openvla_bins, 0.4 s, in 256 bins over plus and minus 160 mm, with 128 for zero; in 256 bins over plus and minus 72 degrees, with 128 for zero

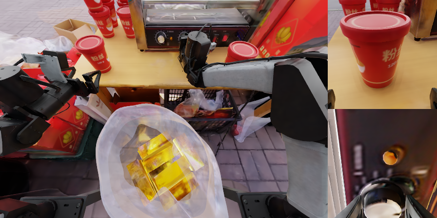R 97 -315 492, -2 -87 50, 8 50 86, 44. L -282 -133 387, 17 -76 63, 98 15 -8, 98. Camera 344, 1 -49 -87

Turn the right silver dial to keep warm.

128 127 127 129 142 120 99 129 128 128 128 128 128 255
